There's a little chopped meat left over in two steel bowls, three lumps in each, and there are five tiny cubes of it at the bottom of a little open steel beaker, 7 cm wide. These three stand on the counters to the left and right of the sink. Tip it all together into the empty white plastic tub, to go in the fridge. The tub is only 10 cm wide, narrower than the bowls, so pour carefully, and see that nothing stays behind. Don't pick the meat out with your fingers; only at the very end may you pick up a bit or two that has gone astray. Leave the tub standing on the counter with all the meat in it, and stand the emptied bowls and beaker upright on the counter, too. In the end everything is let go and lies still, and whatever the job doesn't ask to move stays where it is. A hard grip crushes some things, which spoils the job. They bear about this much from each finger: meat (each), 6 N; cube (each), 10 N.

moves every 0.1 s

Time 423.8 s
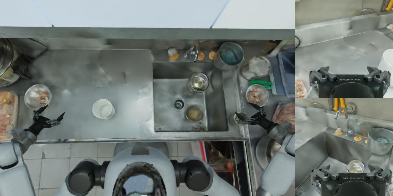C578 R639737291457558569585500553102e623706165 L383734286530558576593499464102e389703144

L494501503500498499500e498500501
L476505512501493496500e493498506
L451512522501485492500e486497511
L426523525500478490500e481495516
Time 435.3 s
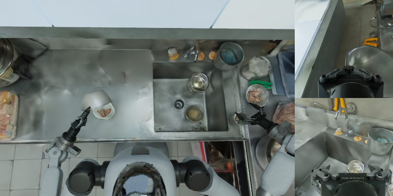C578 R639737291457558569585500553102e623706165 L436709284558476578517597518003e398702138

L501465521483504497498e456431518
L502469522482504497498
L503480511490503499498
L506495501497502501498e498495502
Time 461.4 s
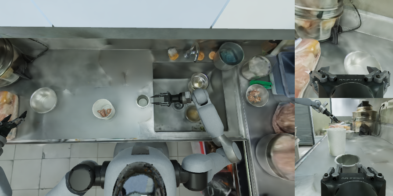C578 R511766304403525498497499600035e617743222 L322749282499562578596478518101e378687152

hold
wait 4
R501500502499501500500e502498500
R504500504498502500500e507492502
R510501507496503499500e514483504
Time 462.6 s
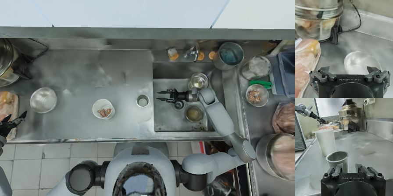C578 R524766313405528510514513598035e628725224 L322749282499562578596478518101e378687152

R566513533487521493500e528443496
R584515537487526491500e526437490
R603514536487530490500e522434483
R623511532488534490500e517434476
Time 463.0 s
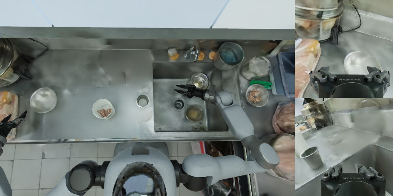C578 R559770328418541539552527581035e638701219 L322749282499562578596478518101e378687152

R642507524489538490500e511435469
R656501511489542490500e505437463
R666494494491544491500e499442458
R601494489496526494500e497467473
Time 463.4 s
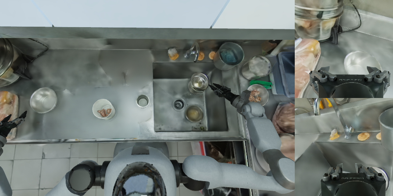C578 R617769332455556569589527537035e640678206 L322749282499562578596478518101e378687152

R600492477496526495500e494471473
R625484462496535497500e490467464
R600488466497525495500e492475472
R588487458498524496500e490480473
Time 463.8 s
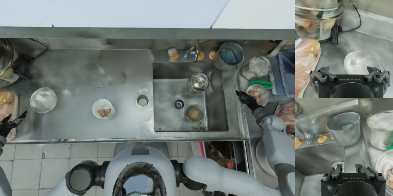C578 R657764320486561578597524499035e637667194 L322749282499562578596478518101e378687152

R597484444499530498500e487479467
R613480423498534496500e483476461
R587484430498528498500e485484469
R558489445499520500500e488490477
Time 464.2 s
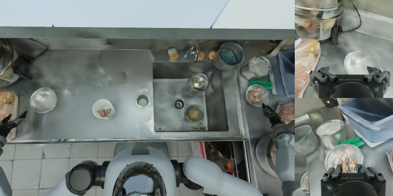C578 R694758295520562576589521460035e632660182 L322749282499562578596478518101e378687152

R533494466500512500500e493495487
R513498485500505499500e497498495
R503500497
hold
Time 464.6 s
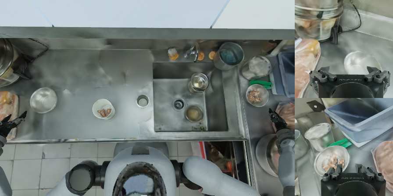C578 R700756289526562574586520453035e630658179 L322749282499562578596478518101e378687152

hold
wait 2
R501504505
R503508509
R505513514
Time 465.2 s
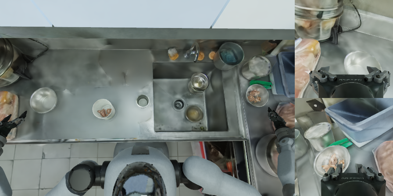C578 R700759291525562574586520454035e631660182 L322749282499562578596478518101e378687152

R507515516
R507516517
R508516517
R508516517
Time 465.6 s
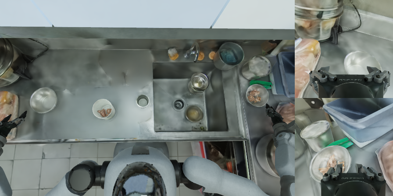C578 R702765298525562574586520454035e635666188 L322749282499562578596478518101e378687152

R508516518
R508516518
R509516518
R508514516
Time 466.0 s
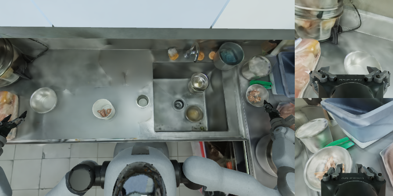C578 R705772306525562574586520454035e638672195 L322749282499562578596478518101e378687152

R507513515
R506509511
R505506507
R504502503500500500466
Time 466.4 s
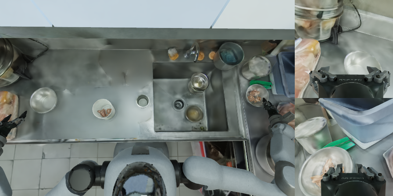C578 R707775310525562574586520454029e639675200 L322749282499562578596478518101e378687152

R502501501500500500466
R501500500500500500477
hold
hold
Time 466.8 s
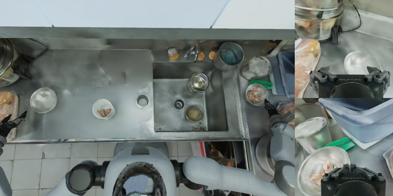C578 R707775310525562574586520454005e639675200 L322749282499562578596478518101e378687152

hold
R500492500
R499484500
R484470503502496499496
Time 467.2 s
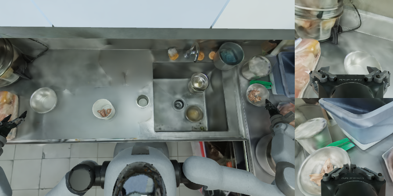C578 R706772309525563574587519454005e638674197 L322749282499562578596478518101e378687152

R468461506504492498496
R456461507505490498496
R451464508505489497496
R448466508505488497496
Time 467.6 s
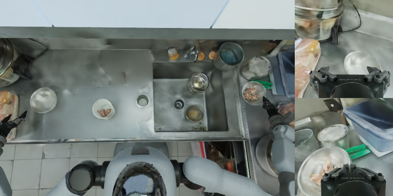C578 R690758311517558580593518467005e635667188 L322749282499562578596478518101e378687152

R448465508505488497496
R450465508505489497496
R450465508505488497496
R449465508505488497496
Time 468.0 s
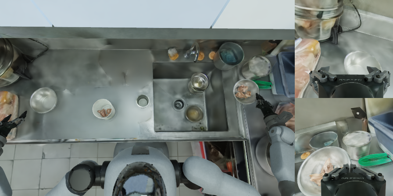C578 R671746313506553585598515484005e631661180 L322749282499562578596478518101e378687152

R450465507505489497496
R449465507506488497496
R450465507506488497496
R451465507505489497496
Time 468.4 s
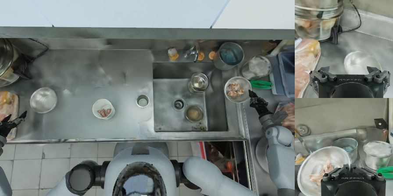C578 R652733315494547588599511500005e627657174 L322749282499562578596478518101e378687152

R450464507505489497496
R449465507505488497496
R450466506505488496496
R450466506505489496496
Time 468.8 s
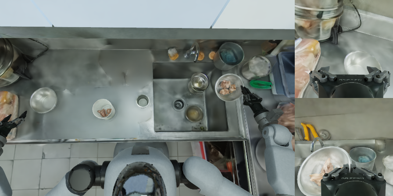C578 R632720317483542589598506516005e624656170 L322749282499562578596478518101e378687152

R450466506504489497496
R449466506504488497496
R450465505505488496496
R450465505505488496496
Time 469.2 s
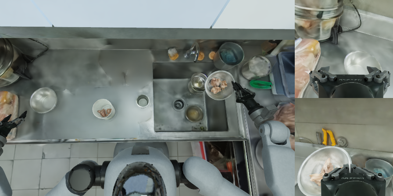C578 R613707319470538587595500532005e623655168 L322749282499562578596478518101e378687152

R450466505505488496496
R460473504504491497496
R470480503503493498496
R484489502502496499496
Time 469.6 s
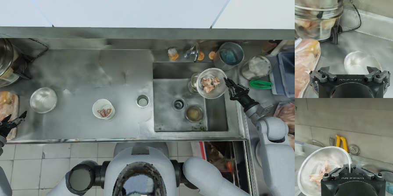C578 R600698321462536585590495542005e623656168 L322749282499562578596478518101e378687152

R493495501
R498498500
R498498500
R498498500
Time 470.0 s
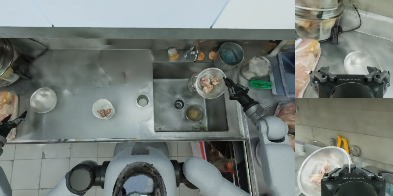C578 R599698321461535585590495543005e624657168 L322749282499562578596478518101e378687152

R499498500
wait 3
R499501501e501501501
R495504505500498501496e506505506
R488508510500496501496e512512513
